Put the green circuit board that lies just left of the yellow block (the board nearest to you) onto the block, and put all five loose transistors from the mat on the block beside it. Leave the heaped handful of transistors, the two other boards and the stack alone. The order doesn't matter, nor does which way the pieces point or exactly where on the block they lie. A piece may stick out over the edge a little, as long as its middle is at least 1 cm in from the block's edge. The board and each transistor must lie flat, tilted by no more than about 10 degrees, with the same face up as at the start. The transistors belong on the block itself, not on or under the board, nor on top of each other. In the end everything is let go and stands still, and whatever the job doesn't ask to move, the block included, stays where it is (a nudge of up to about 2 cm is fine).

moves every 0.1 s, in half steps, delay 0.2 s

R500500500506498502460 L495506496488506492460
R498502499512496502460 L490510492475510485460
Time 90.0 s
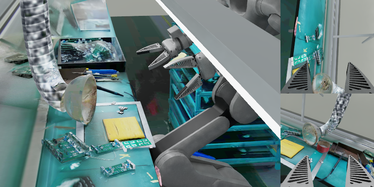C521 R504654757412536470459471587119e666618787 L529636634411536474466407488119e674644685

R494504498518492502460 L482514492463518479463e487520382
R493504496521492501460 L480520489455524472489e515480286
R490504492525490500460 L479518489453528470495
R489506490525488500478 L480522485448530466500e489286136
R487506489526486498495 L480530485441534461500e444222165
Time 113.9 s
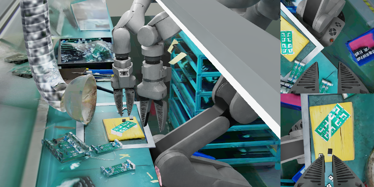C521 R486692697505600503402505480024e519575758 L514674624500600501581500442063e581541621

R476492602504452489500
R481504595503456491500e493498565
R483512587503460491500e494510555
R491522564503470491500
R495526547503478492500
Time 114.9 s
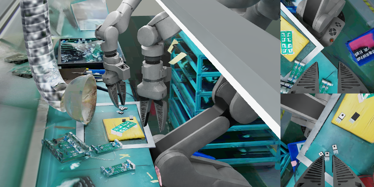C521 R480697726514598511426518435024e516574776 L514674624500600501581500442063e581541621

R497502509
R495500509
R495500509
R496500505
hold
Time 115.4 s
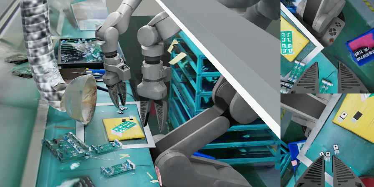C521 R481697727514598512427518435024e516574776 L514674624500600501581500442063e581541621

hold
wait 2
R501510503
R503522505
R503520503
R503510499
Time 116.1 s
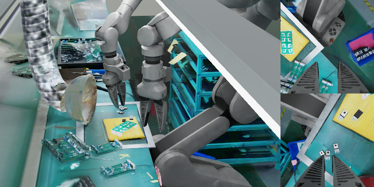C521 R480698728513598512427518434024e516575776 L514674624500600501581500442063e581541621

R501504498497500501495
R501502498497500501495
R500500500500500500495
R497498497500500500495
R501500498500500500495
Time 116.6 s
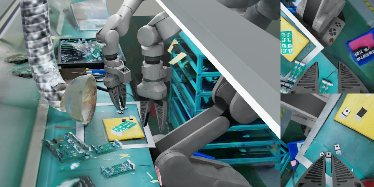C521 R480700728513598512427518434018e516576777 L514674624500600501581500442063e581541621

R504500499500500500495
R503500499500500500495
R503500499500500500495
R497470495500500500508
R492442491
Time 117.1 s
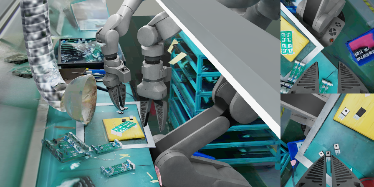C521 R480700728513598512427518434014e516575776 L514674624500600501581500442063e581541621

R492452493
R496478492
R502494494
R499496496
R499496496
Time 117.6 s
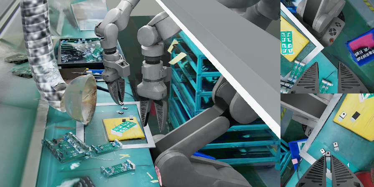C521 R479693728513598513427518434014e516572777 L514674624500600501581500442063e581541621

R499496496
R501498498
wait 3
R511494474499512502500
R521490450496524505500
R531492420496536511500
R539494403496544513500
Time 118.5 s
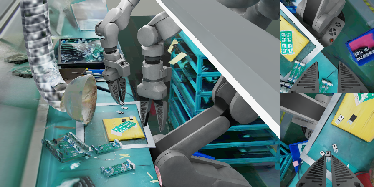C521 R482691722513599510421516440014e516571774 L514674624500600501581500442063e581541621

R544498394497548514500
R545504397498548512500
R545518410499544510500
R539526422499540510500e517564436
R529532451502528507500e516560453
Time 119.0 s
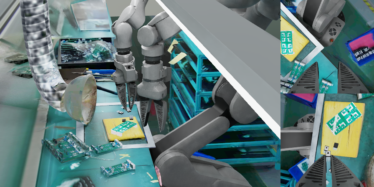C521 R492689695504600501403504477014e518573762 L514674624500600501581500442063e581541621

R524542479503520503500
R513532492501510503500
R508526501
R503518503
R502512501e501488496
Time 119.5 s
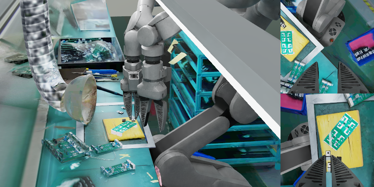C521 R496695687500600501400500493014e521582753 L514674624500600501581500442063e581541621

R500508500500500500514e501486496
R489500496499498502509
R492502499
R493502502
hold
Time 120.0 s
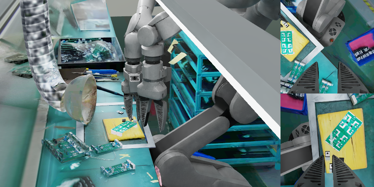C521 R496696687501600501400501493023e521581753 L514674624500600501581500442063e581541621

hold
hold
hold
hold
hold
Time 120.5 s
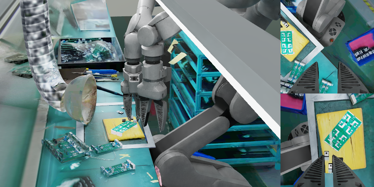C521 R496697687501600501400501493023e521580753 L514674624500600501581500442063e581541621

R500490500
R500478500
R492470516500484500500
R486466535500468500500
R468472557499452502500
R459480571497444501500
R457490576498440499500
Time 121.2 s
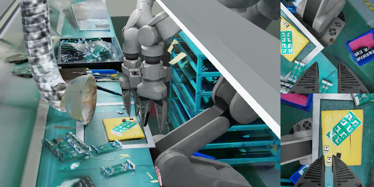C521 R493692694500600501404500472023e519573760 L514674624500600501581500442063e581541621

R460498575498440499500
R464508568498444499500
R470516566498448499500
R480522546499460497500e499518548
R489524528499470497500e498526531
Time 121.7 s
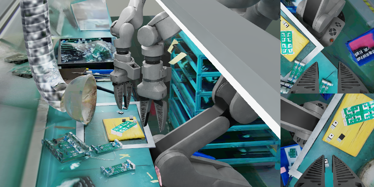C521 R482693713499600501430500428023e517566777 L514674624500600501581500442063e581541621

R498528512499482497500
R504524508499488497500
R504516506500494500500
R504510501
R503506499
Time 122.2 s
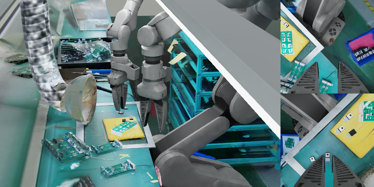C521 R480697717500600500443500418023e516569782 L514674624500600501581500442063e581541621

R498504499
R500504500
R500504500
hold
hold
hold
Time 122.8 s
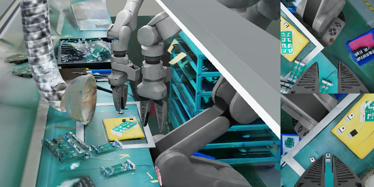C521 R481697717499600500443500418023e516569782 L514674624500600501581500442063e581541621

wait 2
R500512500
R500524500
R500518500
R499506502
R499500502501500498495
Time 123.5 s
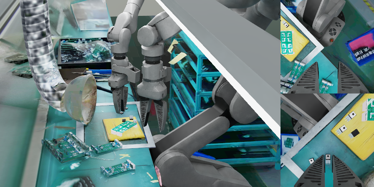C521 R481700717499600500443500418023e516571782 L514674624500600501581500442063e581541621

R499500502501500498495
R502500501501500498495
R504500499500498500495
R503500499498498499495
R500500500498500499495
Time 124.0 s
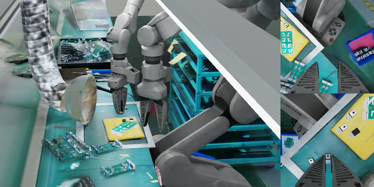C521 R481701717500600501443500418015e516571781 L514674624500600501581500442063e581541621

R500498500500500500495
R497498501500500500495
R498466499500500500508
R497434501
R498446499
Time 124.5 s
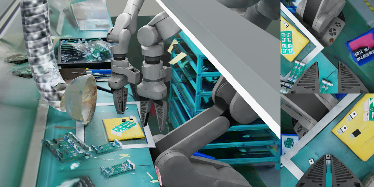C521 R481699717500600500444500417014e516571782 L514674624500600501581500442063e581541621

R497476497
R499494496
R499494496
R501494496
R501496496
R499496496
R499498497
hold
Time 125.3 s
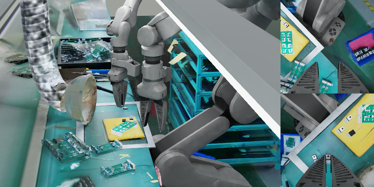C521 R481693718500600500444500417014e517567782 L514674624500600501581500442063e581541621

hold
R498494476500490500500
R494490454500480500500
R495496420500462500500
R494504403500452500500
R498518404501454498500
R500528418503460499500
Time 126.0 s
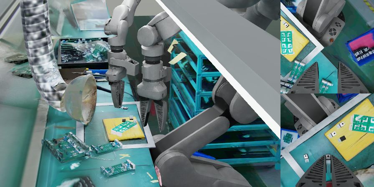C521 R477689703499600499462499407014e517571773 L514674624500600501581500442063e581541621

R505536447503470499500
R508538469503478499500
R508532490503488499500
R509524497
R506518502
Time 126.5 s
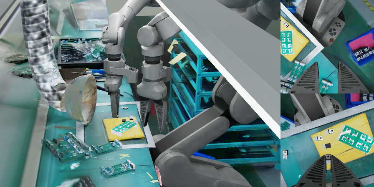C521 R476695690500600500484500401014e519582758 L514674624500600501581500442063e581541621

R504514501
R504510501500498500514
R504508501500498500509
R501506503
R499506502
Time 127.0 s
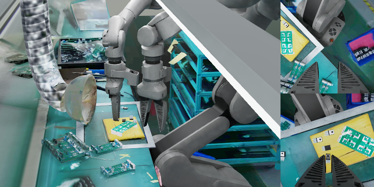C521 R477697690500600500484500401024e520584757 L514674624500600501581500442063e581541621

R499506502
R499504502
hold
hold
hold
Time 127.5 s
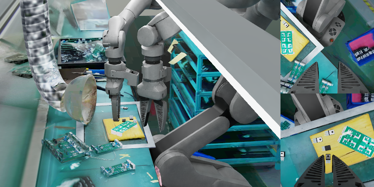C521 R477697690500600500485500401024e519584758 L514674624500600501581500442063e581541621

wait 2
R500490500
R500480500
R503468522500502500500
R506460546500506500500
R506466578499508502500
R510474596497508501500
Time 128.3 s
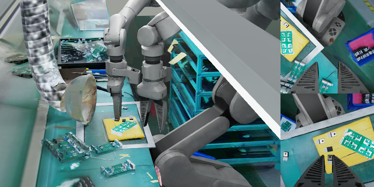C521 R479694695501600501485501401024e518579764 L514674624500600501581500442063e581541621

R511484607499508502500
R509490606499508502500
R507500597499508502500
R508508589499508502500
R504514563499506502500e509502560
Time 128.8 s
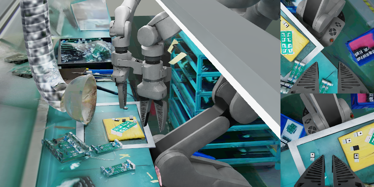C521 R484693720501600501480501402024e517567784 L514674624500600501581500442063e581541621

R501518540e507512542
R503520522
R504520512498504499500
R502512507
R501504504
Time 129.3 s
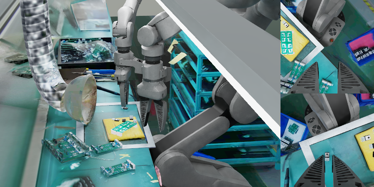C521 R485697729500600500477500403024e518566794 L514674624500600501581500442063e581541621

hold
hold
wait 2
R501512503
R503524503
R501518503
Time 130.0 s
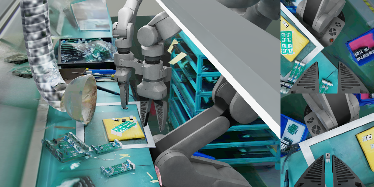C521 R485698729500600499476499403024e518567794 L514674624500600501581500442063e581541621

R499508502
R497502501502502501495
R498500499502502501495
R500500500500500500495
R502500501500500500495
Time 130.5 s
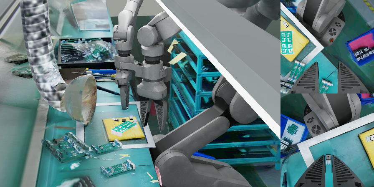C521 R485701730499600500476500403018e518568794 L514674624500600501581500442063e581541621

R502500501500500500495
R500500500500500500495
R500498500500500500495
R500498500500500500495
R500466500500500500508
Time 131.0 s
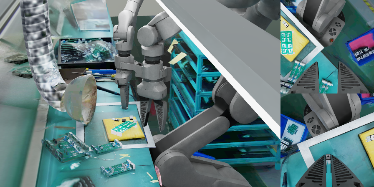C521 R485701730499600500476500403014e518568794 L514674624500600501581500442063e581541621

R500434500
R495446496
R496476494
R499492496
R499494496
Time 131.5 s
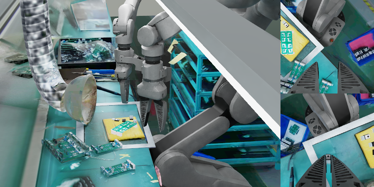C521 R485693731500600501475501403014e519564795 L514674624500600501581500442063e581541621

R499494496
R499494496
R499494496
R499496496
hold
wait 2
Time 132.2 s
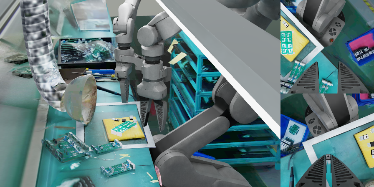C521 R485693730500600500476500403014e519564793 L514674624500600501581500442063e581541621

R495496477
R492492455
R491498425
R489502408
R488508397
R490512398
R491516396e503566402
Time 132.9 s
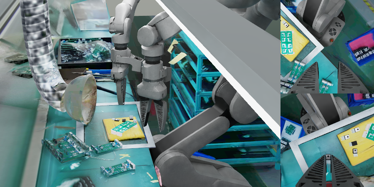C521 R480689711499600499475499403014e517569780 L514674624500600501581500442063e581541621

R491520394e512576394
R494528410
R499530422
R504532444
R508536465
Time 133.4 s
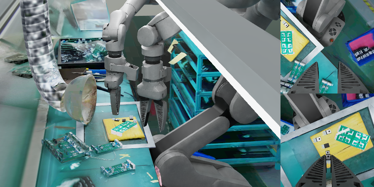C521 R475691687499600500475499403014e519582758 L514674624500600501581500442063e581541621

R508530484
R508524496
R506518502
R503514503
R501510503500498500514
